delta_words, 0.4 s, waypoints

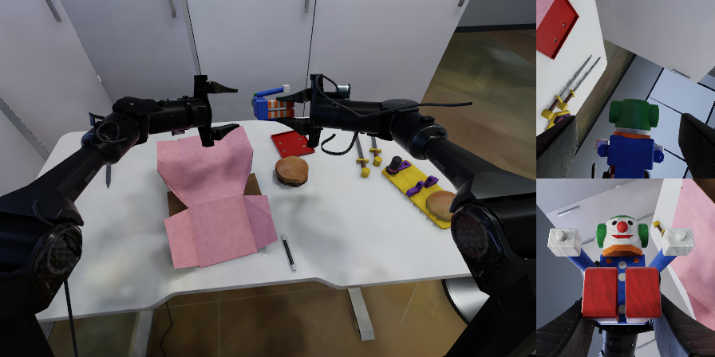R 33 348 497, -86 23 46, 3 92 -39, 39. L -84 368 526, 71 33 63, -3 -87 49, 69. Camera 607, 0 76 65, 100 0 0

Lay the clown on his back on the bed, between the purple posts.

R right 86 down 31 away 26 tipaway 18 tipright 22 close 39 L left 60 up 4 near 74 tipaway 3 cw 3 tipleft 17 open 1
